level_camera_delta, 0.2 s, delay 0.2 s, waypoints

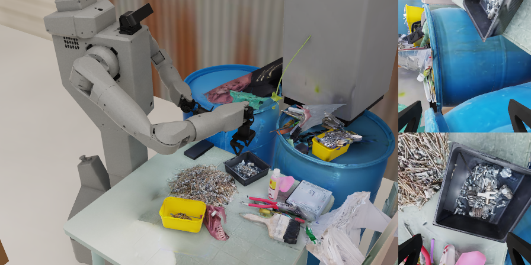R 207 1150 1543, 0 100 0, 58 0 82, 89. L 122 1154 1763, 87 37 -33, -35 93 14, 89. Camera 1317, 0 56 83, 100 0 0

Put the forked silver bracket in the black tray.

done
